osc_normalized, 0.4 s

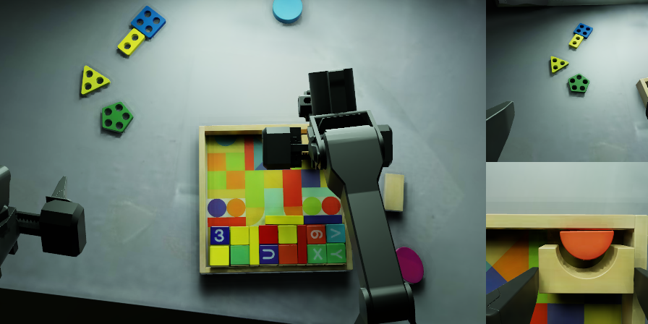R 506 -112 47, 28 6 -96, 18 -98 -1, 56. L 348 245 273, 76 -1 -65, 0 -100 1, 86. Camera 241 -31 986, 23 4 -97, 15 -99 0

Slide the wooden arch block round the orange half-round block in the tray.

[0.043, 0.003, -0.011, 0.000, 0.000, 0.000, -0.17, 0.000, 0.000, 0.000, 0.000, 0.000, 0.000, -0.99]
